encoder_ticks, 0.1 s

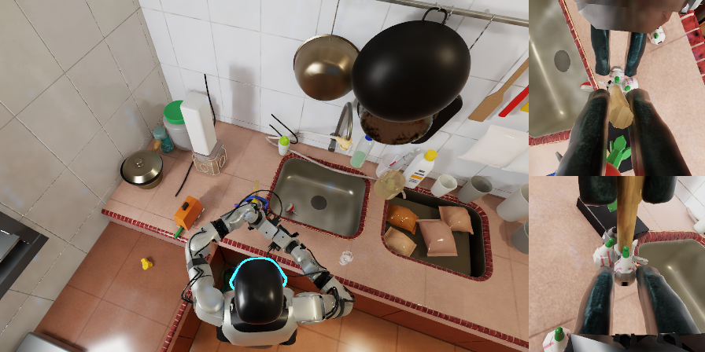R joints -12 -44 32 -22 14 24 2, 318 -79 54, 80 46 -39, 60 -66 45, 17. L joints -84 32 -71 16 -10 1 -62, 318 -42 109, 9 -50 -86, -63 64 -44, 12. Camera -105 -2 1131, 54 -2 -84, -1 -100 2
1913,1551,2415,1801,2210,2325,2068,17,1096,2411,1245,2235,1932,2054,1339,12

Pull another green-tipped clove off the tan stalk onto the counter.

1941,1531,2404,1784,2212,2310,2069,7,1095,2410,1246,2235,1932,2054,1339,0
